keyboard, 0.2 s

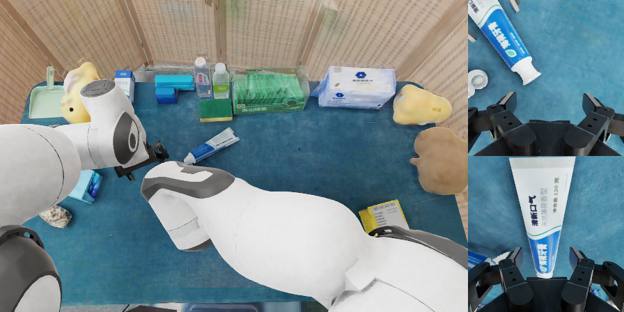R -126 815 191, -44 86 24, -49 -1 -87, 61. L -246 806 255, 7 97 -23, -90 -4 -43, 85. Camera 866, 1 94 35, 100 -1 0

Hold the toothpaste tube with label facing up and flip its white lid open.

R> a10 f18 w5 q1 x9 L> d3 f12 w1
